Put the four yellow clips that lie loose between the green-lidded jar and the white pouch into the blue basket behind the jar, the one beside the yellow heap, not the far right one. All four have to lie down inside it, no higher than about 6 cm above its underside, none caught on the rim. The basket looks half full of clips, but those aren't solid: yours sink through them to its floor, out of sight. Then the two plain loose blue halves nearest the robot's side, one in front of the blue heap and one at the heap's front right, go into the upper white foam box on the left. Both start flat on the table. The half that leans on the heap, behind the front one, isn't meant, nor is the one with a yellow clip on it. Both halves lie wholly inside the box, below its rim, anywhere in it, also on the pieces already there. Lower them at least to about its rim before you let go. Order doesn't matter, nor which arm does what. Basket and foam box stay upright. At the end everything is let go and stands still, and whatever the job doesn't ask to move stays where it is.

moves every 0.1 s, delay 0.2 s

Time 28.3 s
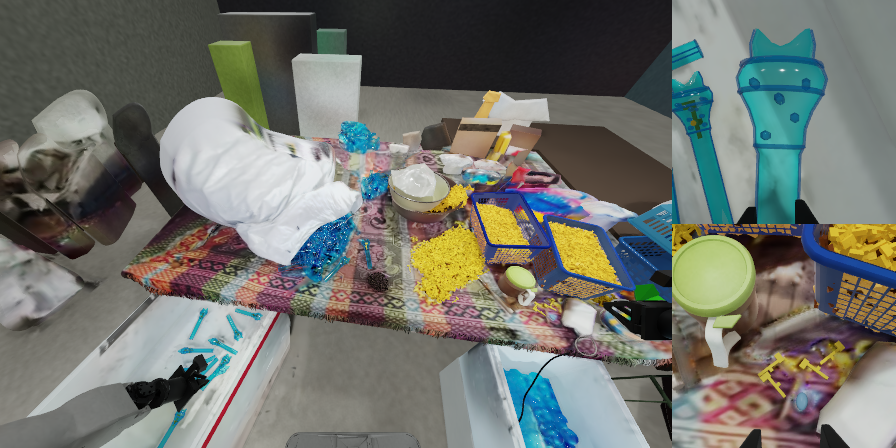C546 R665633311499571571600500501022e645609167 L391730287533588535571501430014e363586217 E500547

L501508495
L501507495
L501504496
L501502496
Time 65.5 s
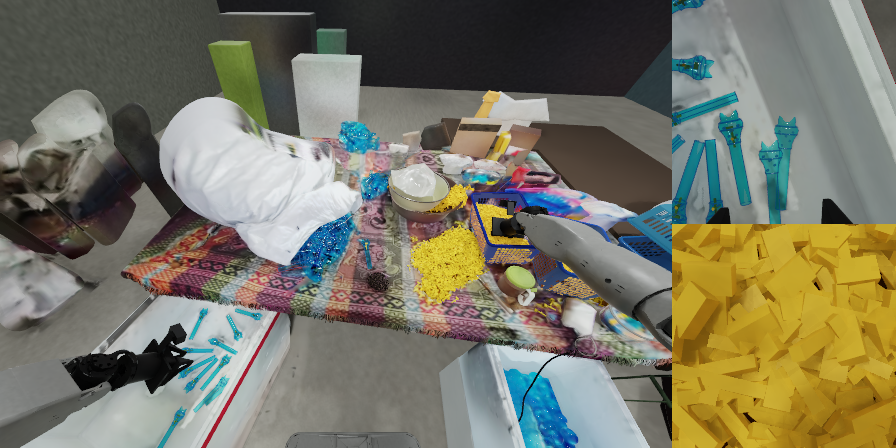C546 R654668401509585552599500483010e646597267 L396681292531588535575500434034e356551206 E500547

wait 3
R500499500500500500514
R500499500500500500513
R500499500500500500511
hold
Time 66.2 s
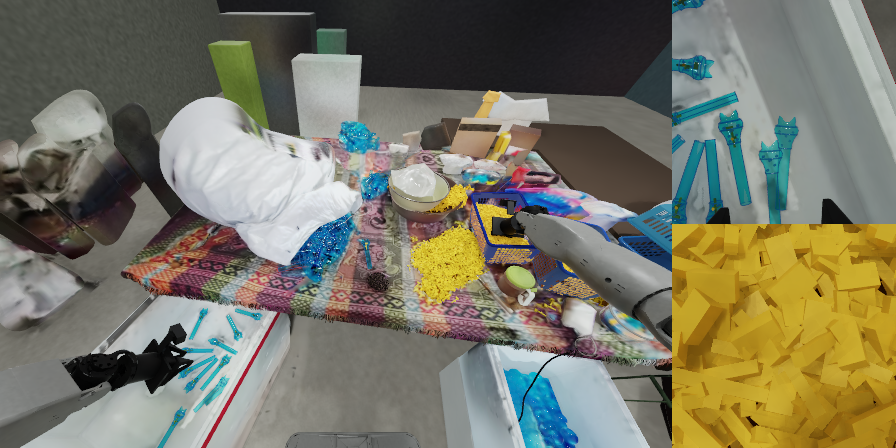C546 R654668401509585552599500483020e646597267 L396681292531588535575500434034e356551206 E500547

hold
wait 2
R498479491
R497459482
R499446475
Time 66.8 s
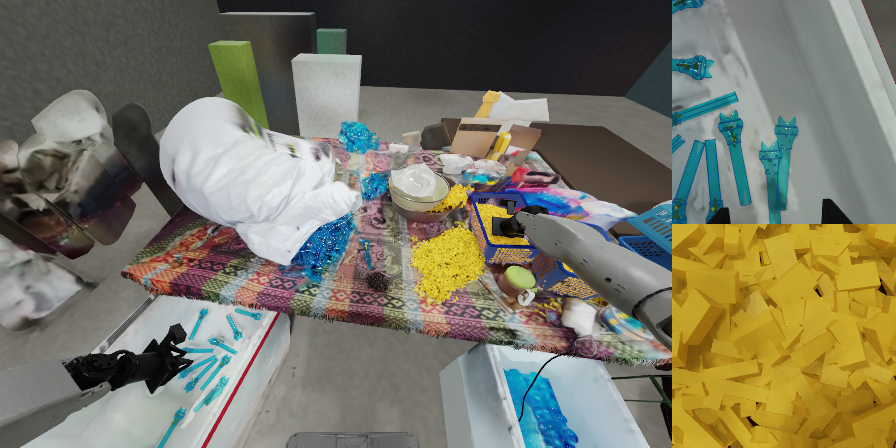C546 R652666400510584553599499483021e648595264 L396681292531588535575500434034e356551206 E500547

R507446470
R502452464
R497458461500500499500
R496473460501499499500e527469464
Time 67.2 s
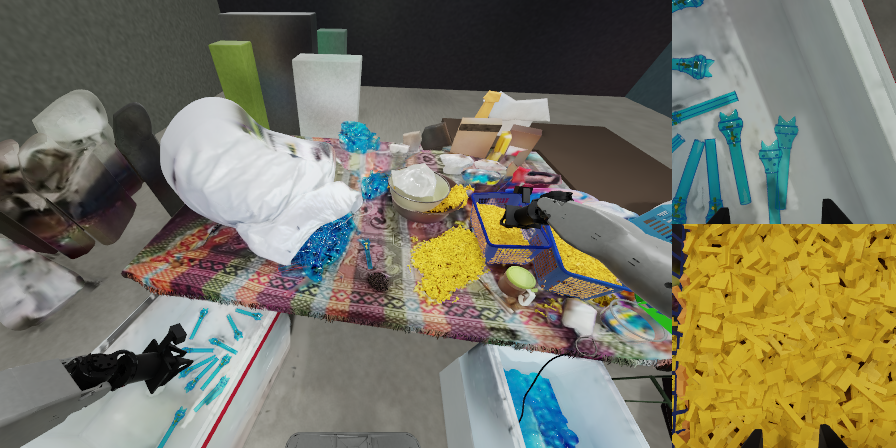C546 R651643391509583554598501483021e658588254 L396681292531588535575500434034e356551206 E500547

R497484461502499499500e524468465
R500485462502500498500
R502487476
R501497475501499499500
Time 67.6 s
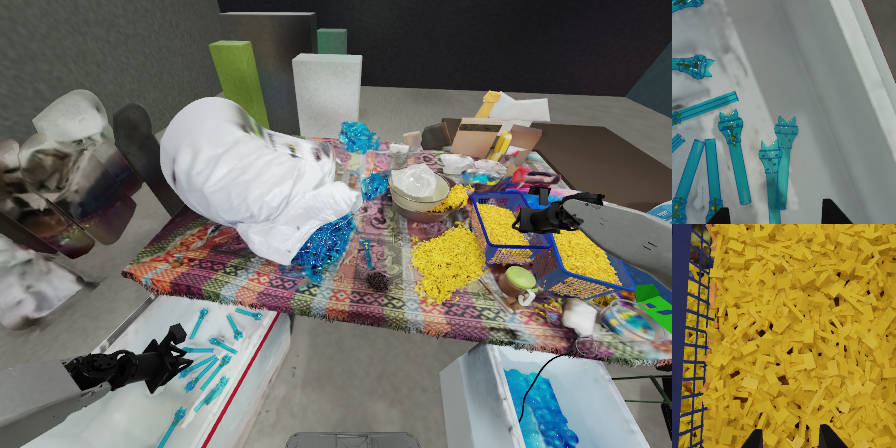C546 R648635376509582556599500484021e667578241 L396681292531588535575500434034e356551206 E500547

R499505468502497500500
R496509458501495500500
R506507469
R509508473499495499500
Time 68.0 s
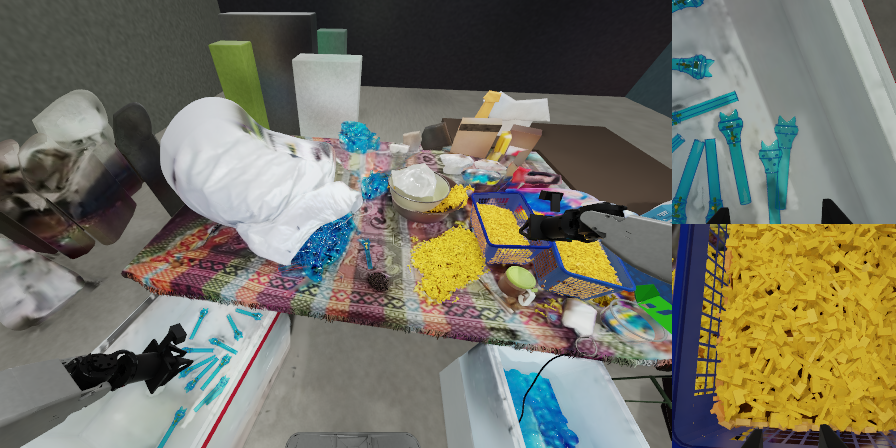C546 R646634365506580559599502488021e672570232 L396681292531588535575500434034e356551206 E500547

R505512472499491501500
R508516463498490500500
R512513472497495499500
R513512476497493500500
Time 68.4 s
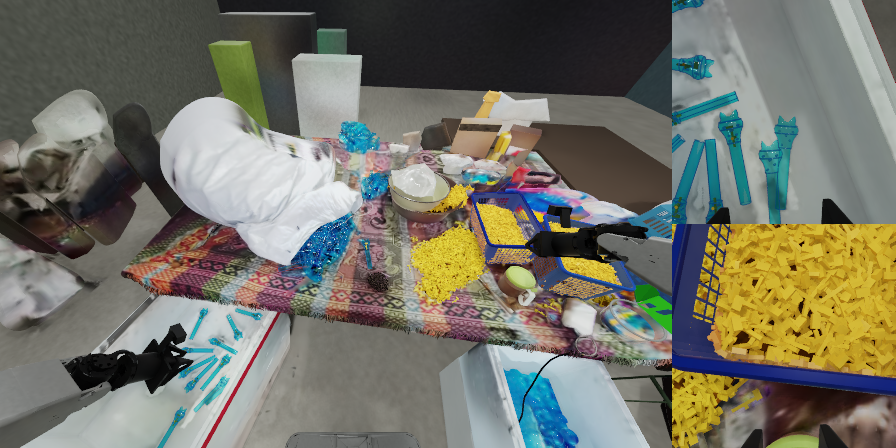C546 R648638354499580559600503498021e675562223 L396681292531588535575500434034e356551206 E500547

R509516476497488501500
R512519473497489500500
R520523469496489499500
R517521471496487501500
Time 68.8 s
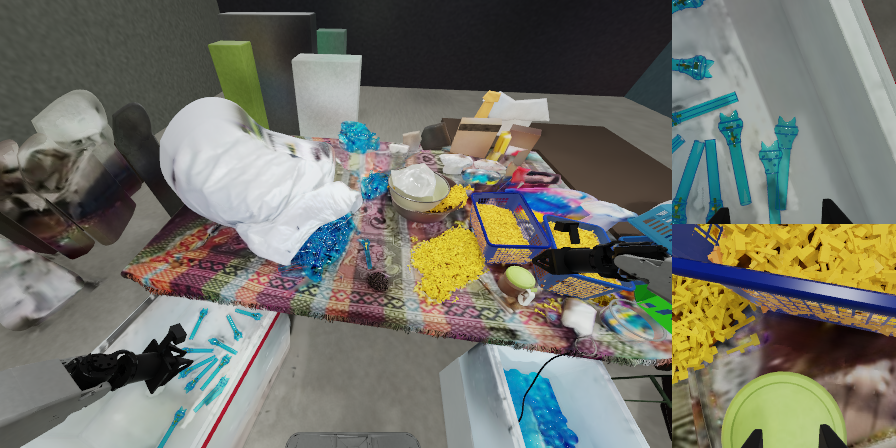C546 R651644345490582556599504512021e676556218 L396681292531588535575500434034e356551206 E500547

R516517476496490500500
R516519476496489500500
R514521474496486501500
R515518478497490500500
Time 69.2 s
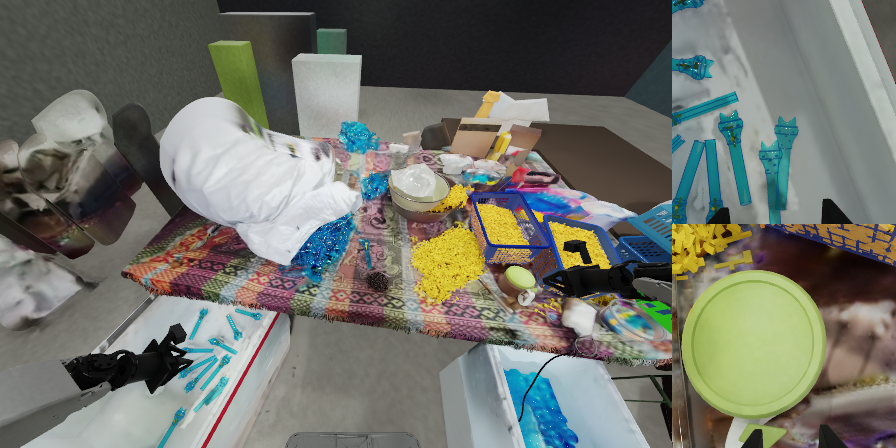C546 R655651336478584549595507531021e676552214 L396681292531588535575500434034e356551206 E500547

R515519479496489500500
R513520478496484501500
R515525482495483501500
R510527488495484501500
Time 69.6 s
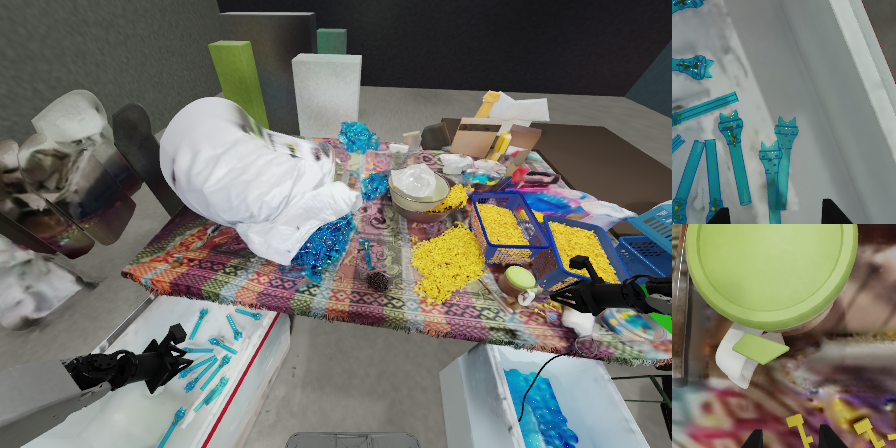C546 R661658327468586540587509549021e676553214 L396681292531588535575500434034e356551206 E500547

R503520495497490501500
R497516500499495501500
R496515501
R500515501499499500500
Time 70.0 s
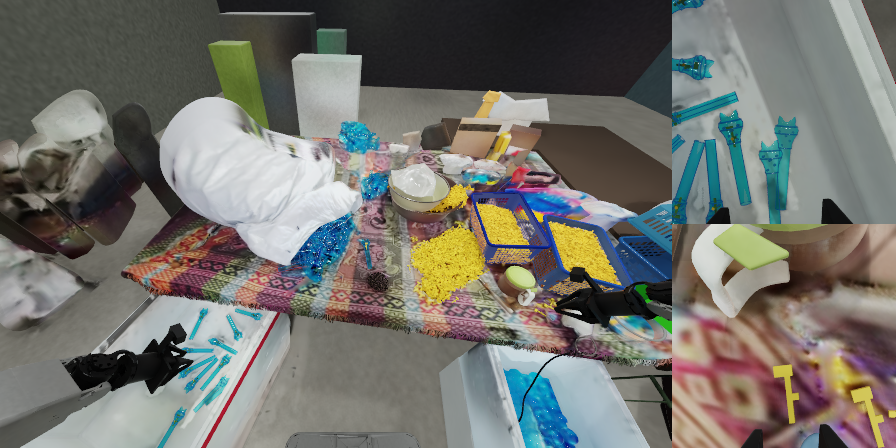C546 R662667324461587530577513562021e676559217 L396681292531588535575500434034e356551206 E500547

R498513501
R497510501499498501500
R497509500
R499508501
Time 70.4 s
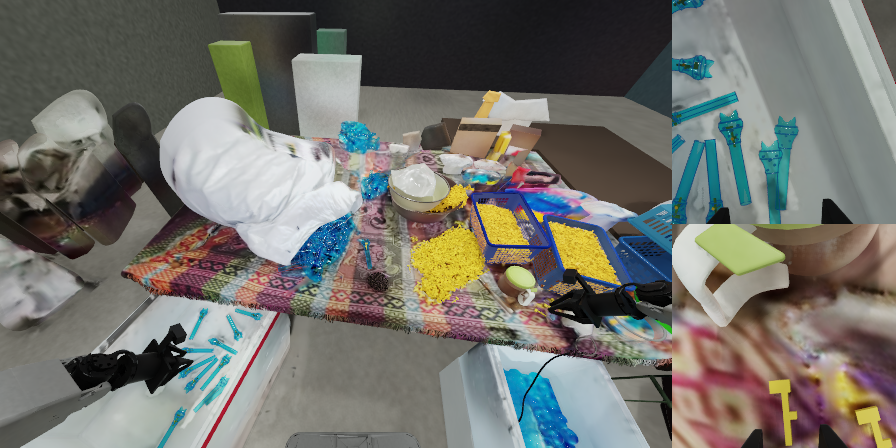C546 R662671325460587529576514563021e675563219 L396681292531588535575500434034e356551206 E500547

R499508501500499500500
R499509500
R499506499
R499503499
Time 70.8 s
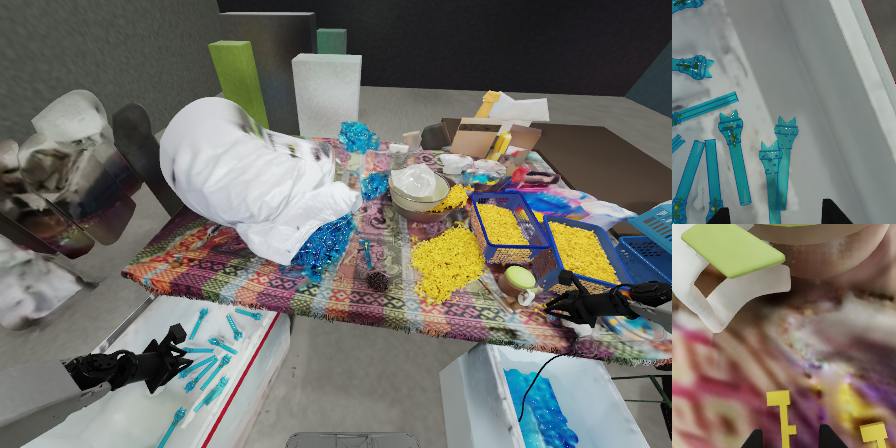C546 R662674326460587529575514564021e675565220 L396681292531588535575500434034e356551206 E500547

hold
hold
hold
hold
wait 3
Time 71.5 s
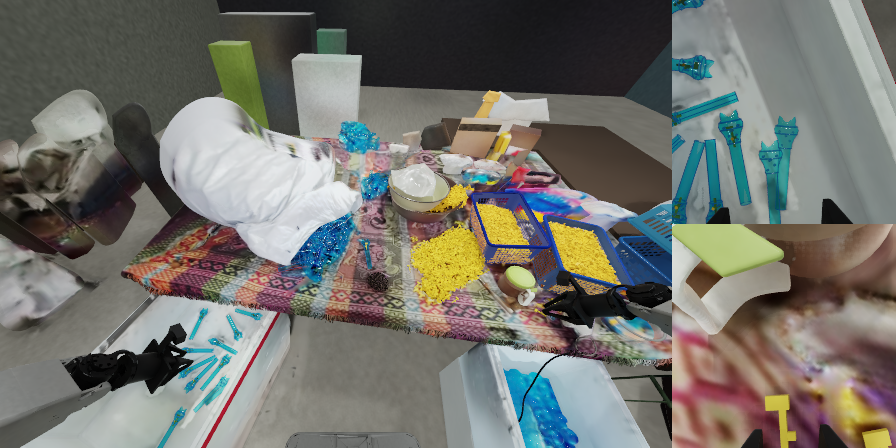C546 R662675325460587528575514564021e674566220 L396681292531588535575500434034e356551206 E500547

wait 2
R498500501500498500500
R495501502500497500500
R493501504500497500500
R492501505
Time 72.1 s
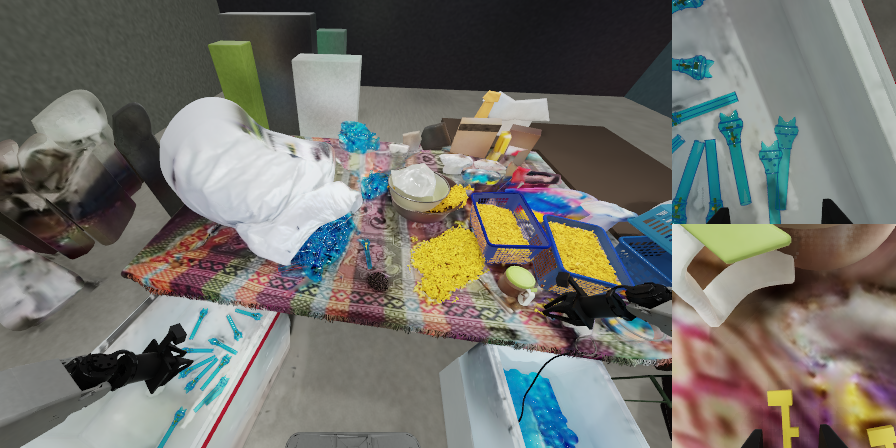C546 R662676325460587527574514566021e674567221 L396681292531588535575500434034e356551206 E500547

R493500506500497500500
R495499506501497500500
R495498506501498500500
R495499505501498500500
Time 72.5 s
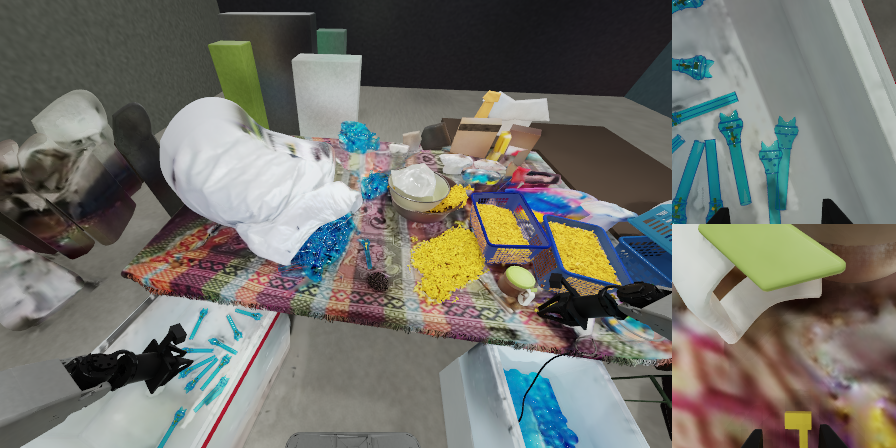C546 R659678325458588524571515569021e674569222 L396681292531588535575500434034e356551206 E500547

R497499505
R498499504
R498499503
R498500503
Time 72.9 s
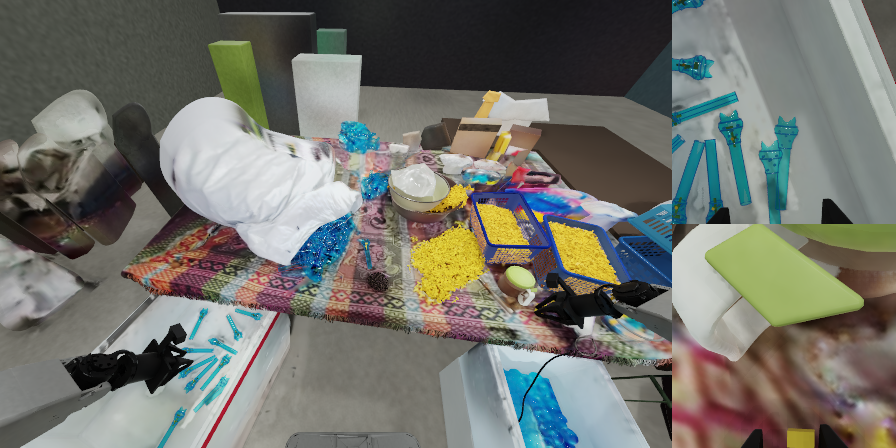C546 R658678326458588524570515570021e673570223 L396681292531588535575500434034e356551206 E500547

R498500504
R500500500
R500500500
hold
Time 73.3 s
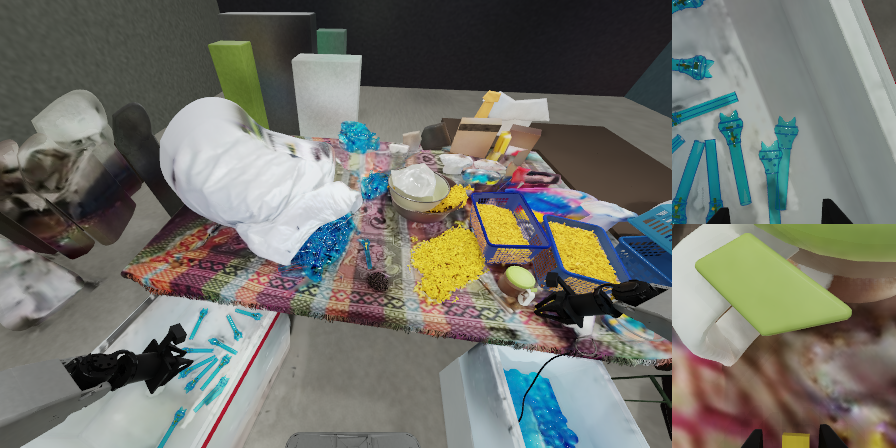C546 R658678327458587525570514570021e673570223 L396681292531588535575500434034e356551206 E500547

hold
R500500500
R500501500
hold
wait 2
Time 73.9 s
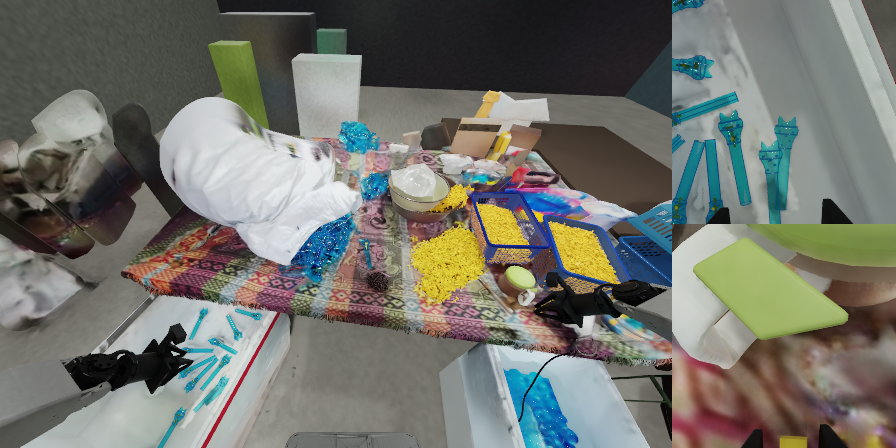C546 R658678327458587525570514570021e673571223 L396681292531588535575500434034e356551206 E500547

hold
R500501500499500500479
R500501500499500500479
R498501499500500500492
R499500499500500500492
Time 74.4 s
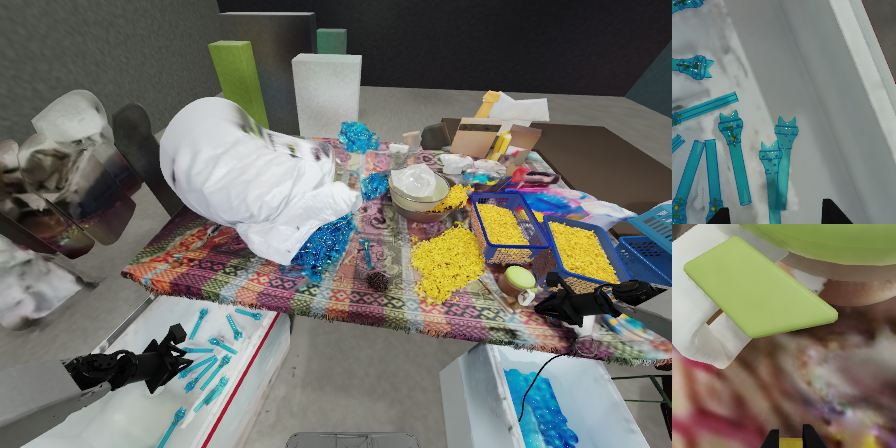C546 R658678327457587525570514570009e673571223 L396681292531588535575500434034e356551206 E500547

R500500500500500499492
R502490498
R504481496
R507469493500503500492
R516460492501507499492
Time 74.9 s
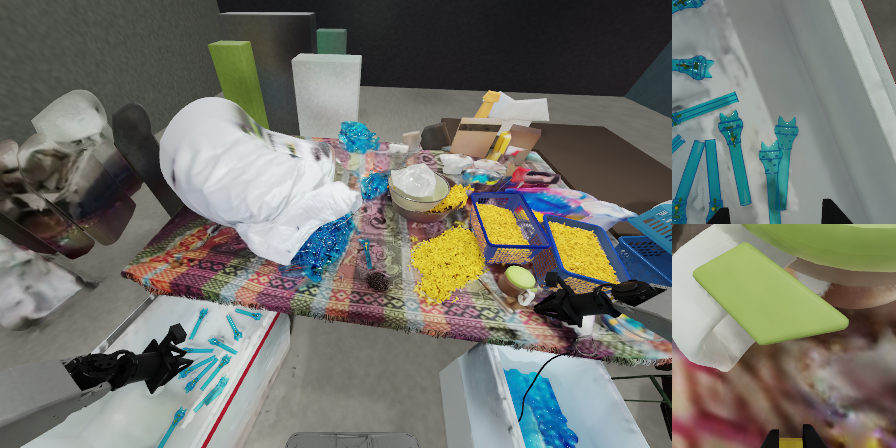C546 R657677326457587524569514571009e674568222 L396681292531588535575500434034e356551206 E500547

R514461495502512498492
R507467500503515498492
R499473501503515499492
R495477502503515499492
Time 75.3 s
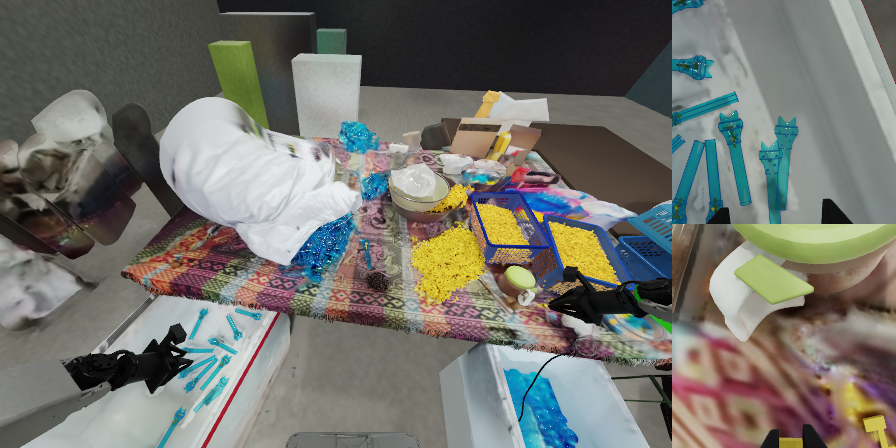C546 R662664325464587534580510559009e676558217 L396681292531588535575500434034e356551206 E500547

R498485499501508499492
R500492497
R503495499
R502496500
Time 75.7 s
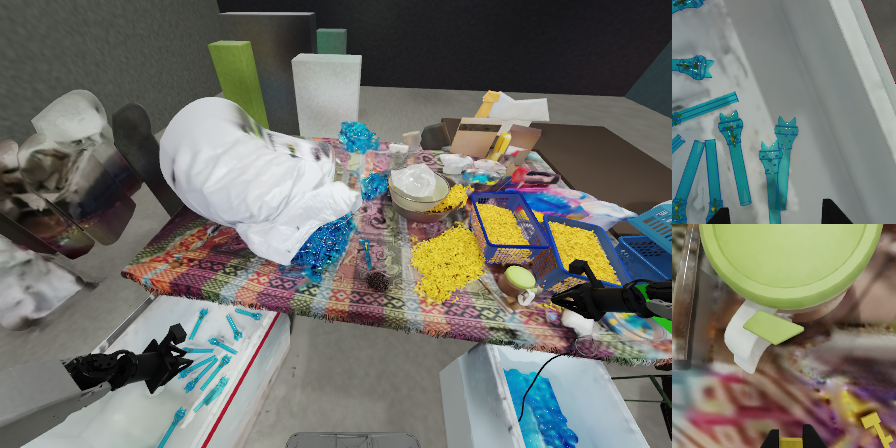C546 R659659326469586541587508549009e676552213 L396681292531588535575500434034e356551206 E500547

R502496500
R502496500
R501497500
hold
hold
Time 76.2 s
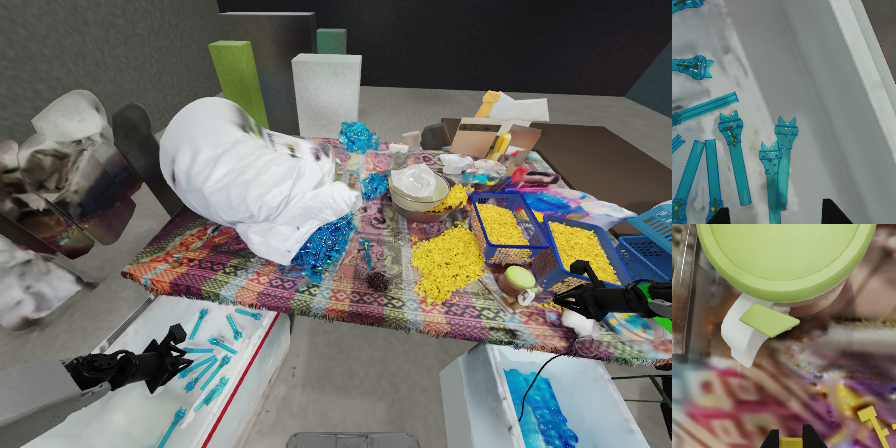C546 R659659326469586541587508548009e676551213 L396681292531588535575500434034e356551206 E500547

hold
R495489513502508500492
R490479527503516499492
R482471535505517499492
R481469538506516499492
R480473534505516500492
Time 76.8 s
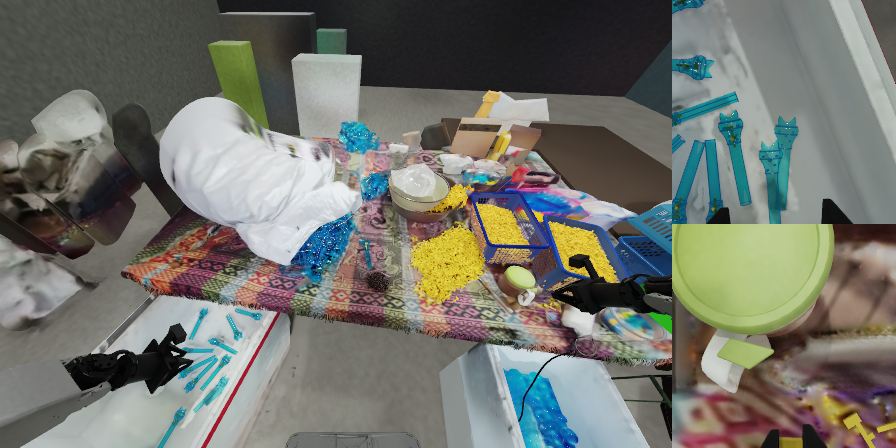C546 R659653333481586548595504531009e676552214 L396681292531588535575500434034e356551206 E500547

R479474534504517500492
R480474536504517500492
R479472541505516500492
R482478540504513500492
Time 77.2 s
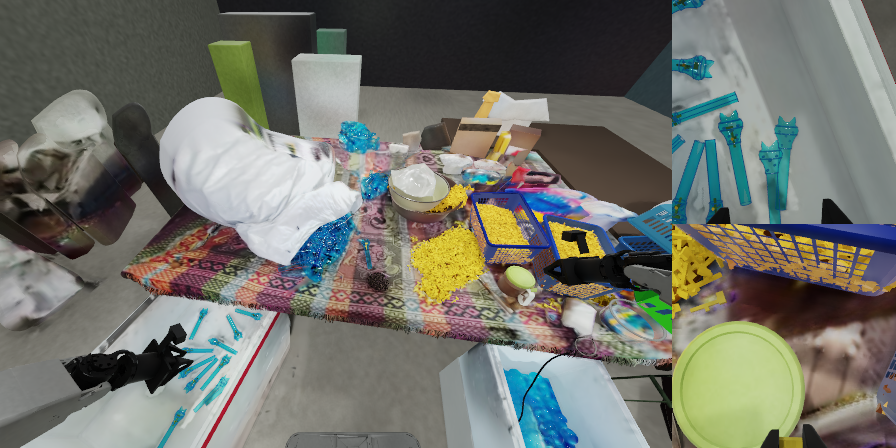C546 R654643347497583556600500505009e676556218 L396681292531588535575500434034e356551206 E500547

R484484538502510501492
R488487537501509501492
R492491525501505501492
R495494526500502502492
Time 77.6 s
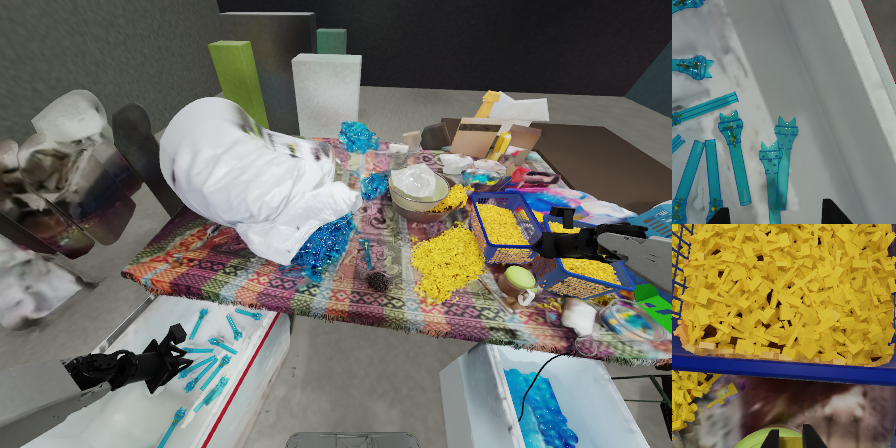C546 R650636361509581558599498487009e674566227 L396681292531588535575500434034e356551206 E500547

R502497531498503501492
R504497540498504500492
R493496528
R494503526500500502492
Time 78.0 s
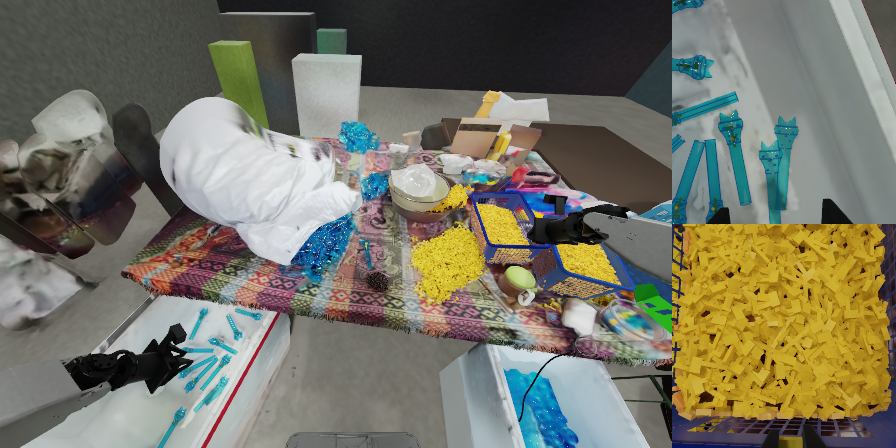C546 R651635372511583555598499483009e670574236 L396681292531588535575500434034e356551206 E500547

R503512528498500501492
R509515534497501500492
R496509524
R494514520
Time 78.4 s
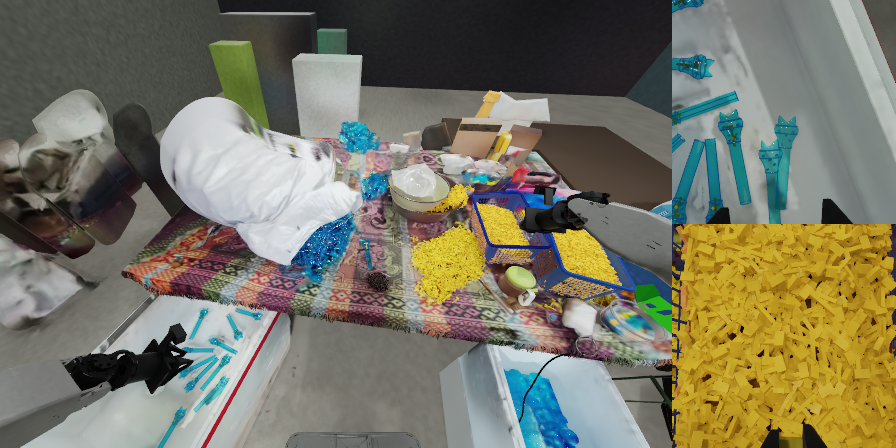C546 R653639382510584553598499482009e665581246 L396681292531588535575500434034e356551206 E500547

R500522520
R506528523e485508524
R497518516e490501518
R496513517
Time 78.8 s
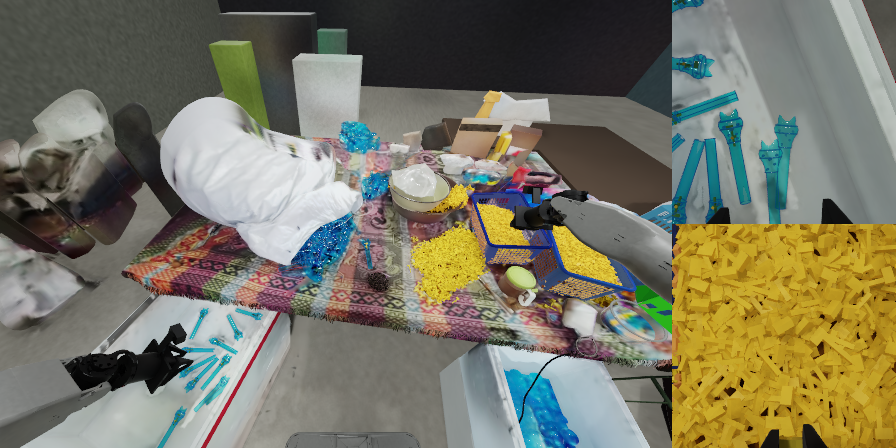C546 R654648389510585551599498483009e660586254 L396681292531588535575500434034e356551206 E500547

R500515521
R506524518
R498522512
R493518510
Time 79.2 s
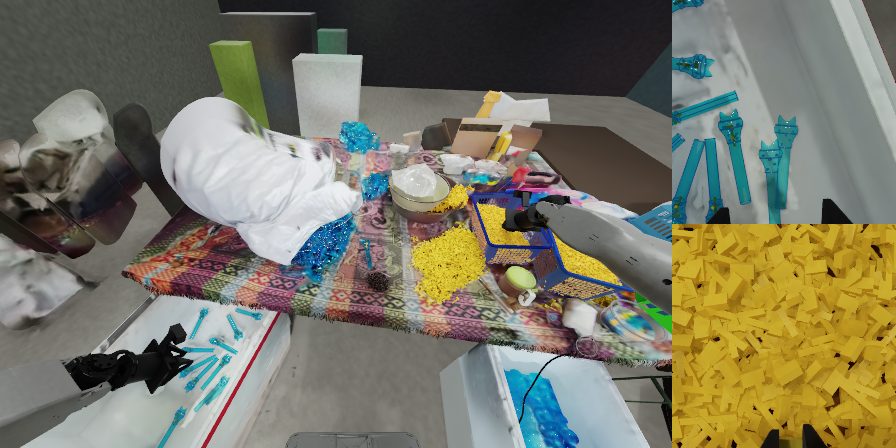C546 R655655395510585552598500482009e655588260 L396681292531588535575500434034e356551206 E500547

R496514510e491500514
R501511510e492498513
R500505510
R501501510
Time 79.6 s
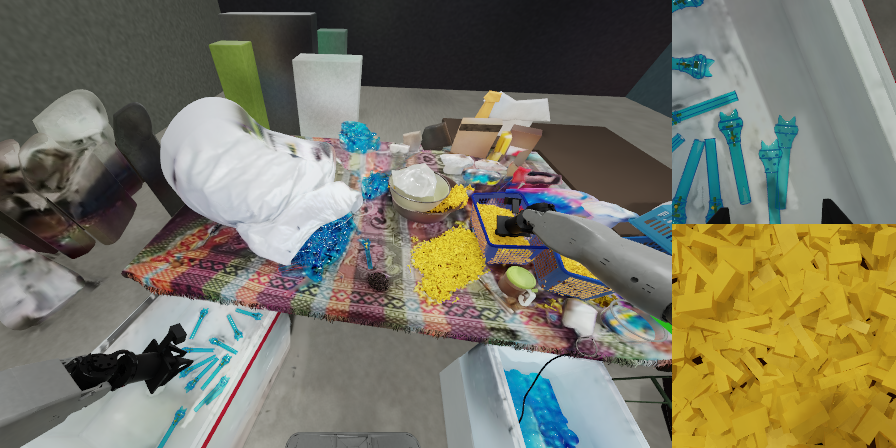C546 R654665397509586551599499484009e651591264 L396681292531588535575500434034e356551206 E500547

R498504508
R498505507
R497506506
R497505506
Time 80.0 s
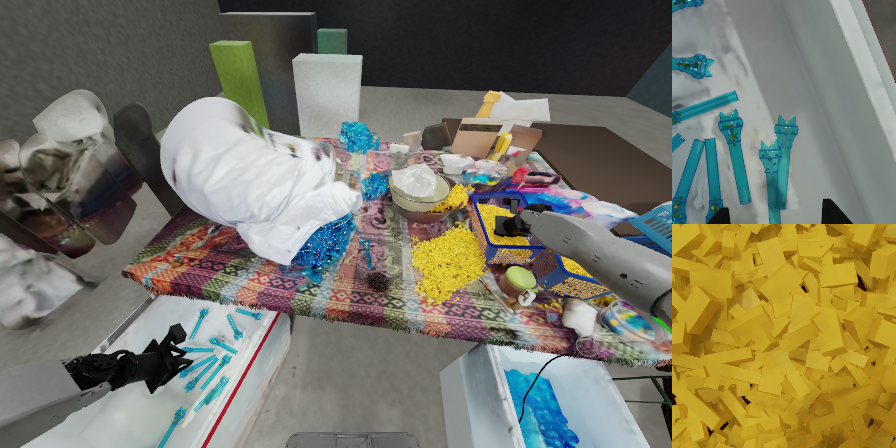C546 R655667400509585552599500483009e649591267 L396681292531588535575500434034e356551206 E500547

R498503505e496495508
R498500504e498494506
R499494505
R500493505
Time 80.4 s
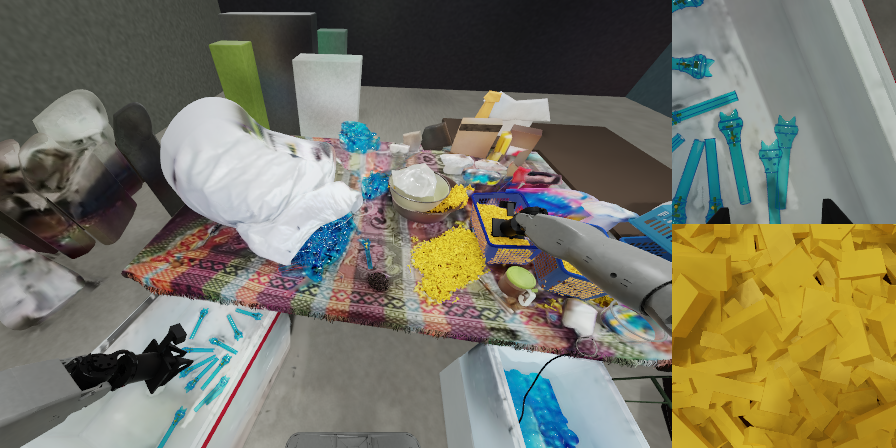C546 R654671400509586551599499484009e648591268 L396681292531588535575500434034e356551206 E500547

R500496503
R500498502
R500498502
R500497501
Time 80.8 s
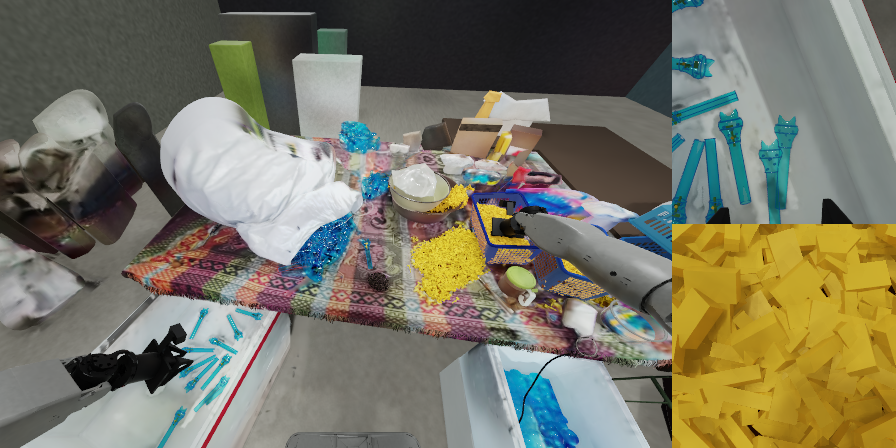C546 R654669401509585552599499483009e648591269 L396681292531588535575500434034e356551206 E500547

R499498501
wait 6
R499499500499500500514
R499499500499500500514
R499499500500500500512
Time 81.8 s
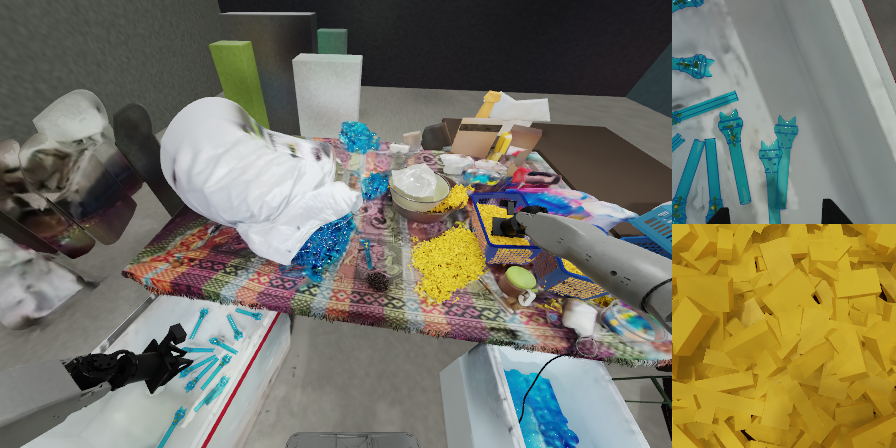C546 R654669401509585552599499483010e648591269 L396681292531588535575500434034e356551206 E500547

hold
hold
hold
hold
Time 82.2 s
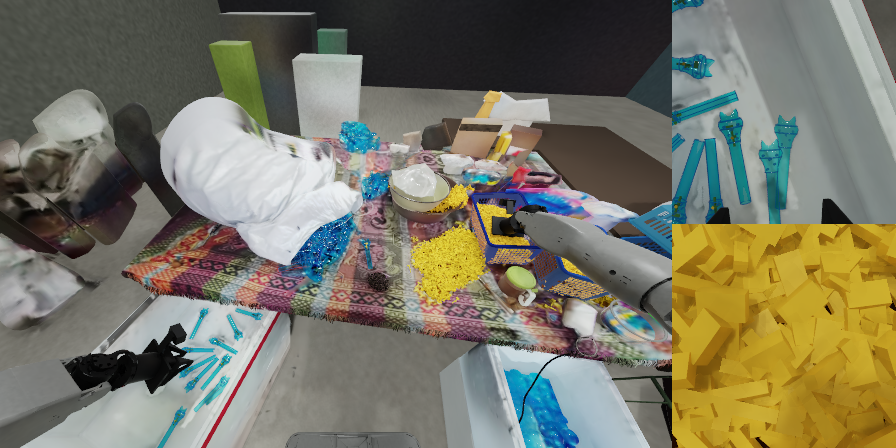C546 R654668401509585552599500483021e648591269 L396681292531588535575500434034e356551206 E500547

R499481491
R497462482
R499449476
R506447473
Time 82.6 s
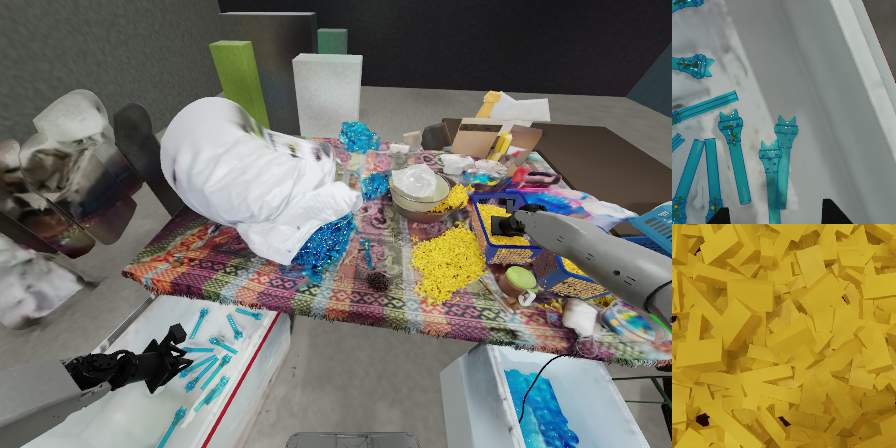C546 R650662399508585552599500484021e652588265 L396681292531588535575500434034e356551206 E500547

R504450469
R498454466
R495463458502499500500
R495471452503500499500
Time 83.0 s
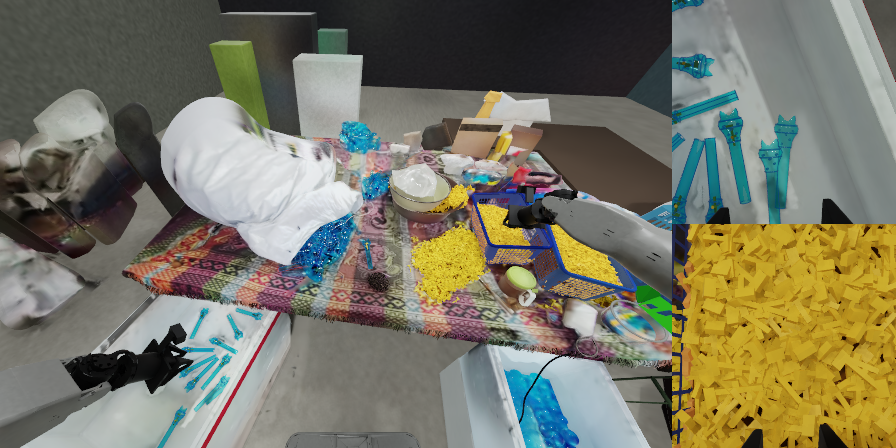C546 R650641388509584553599500483021e662579253 L396681292531588535575500434034e356551206 E500547

R499485451504501498500
R500497453503501498500
R500502457503502499500
R503508460503504500500
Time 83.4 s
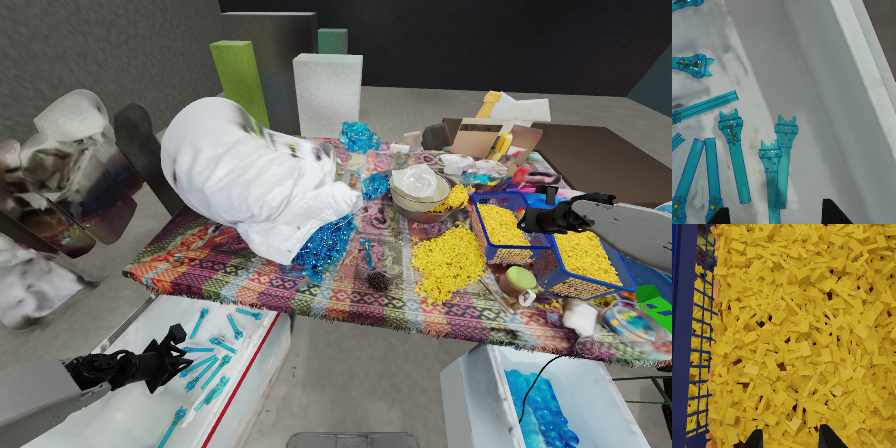C546 R648633372510581558598500482021e670570238 L396681292531588535575500434034e356551206 E500547

R507512461504506500500
R509515461503507499500
R512517462503509500500
R513518466504510501500
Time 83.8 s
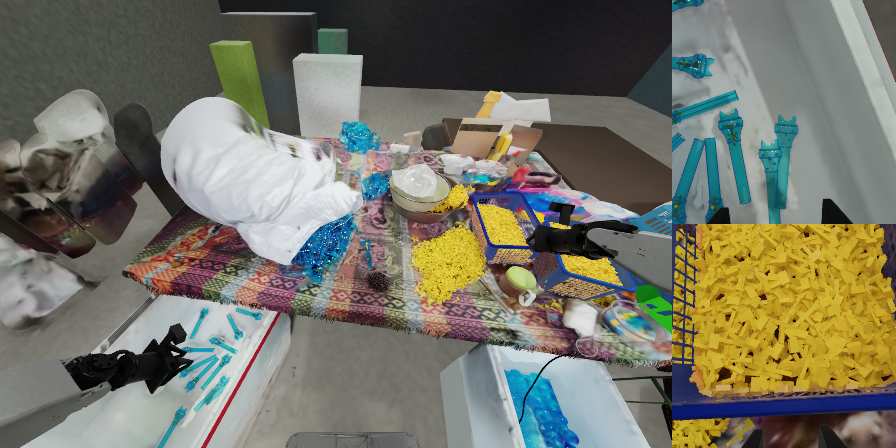C546 R650637357515577562597501475021e674563226 L396681292531588535575500434034e356551206 E500547

R515519466503511500500
R509513478501506500500
R508513480502506500500
R513514478504510501500
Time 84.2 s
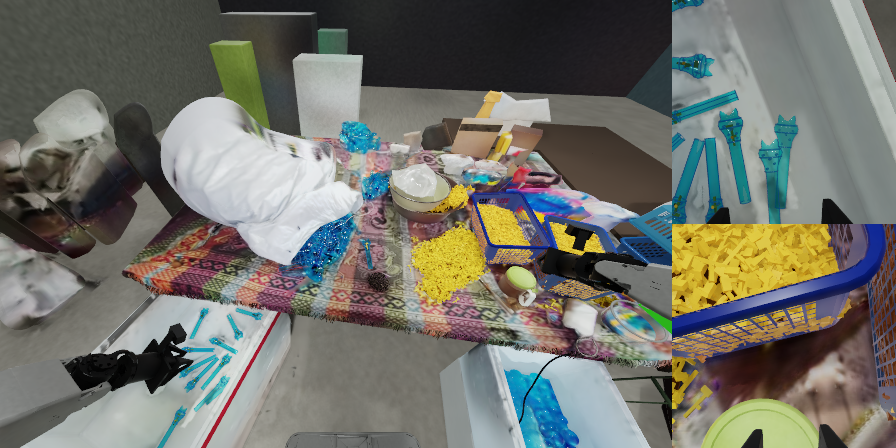C546 R655644345523575563593503463021e676558219 L396681292531588535575500434034e356551206 E500547

R514521470503511501500
R518525467502512500500
R517523471504513501500
R513518477504511501500
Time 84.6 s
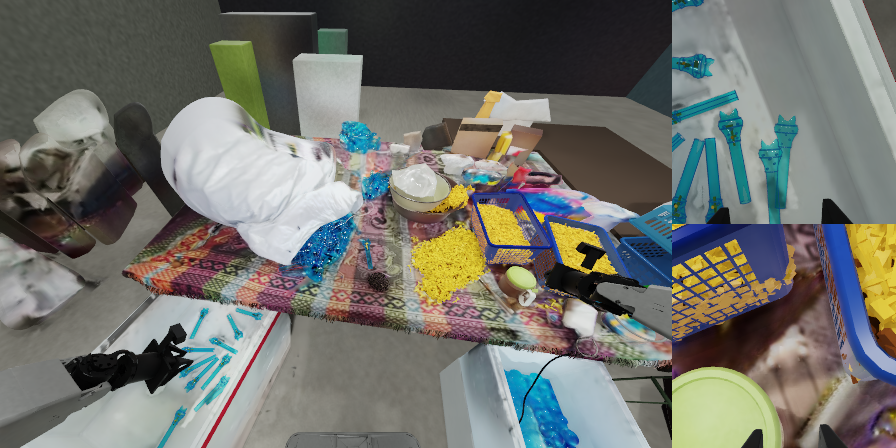C546 R660650337532571563586507449021e676556215 L396681292531588535575500434034e356551206 E500547

R515521480504512501500
R519523483505515501500
R520527493505516501500
R515527503504513501500
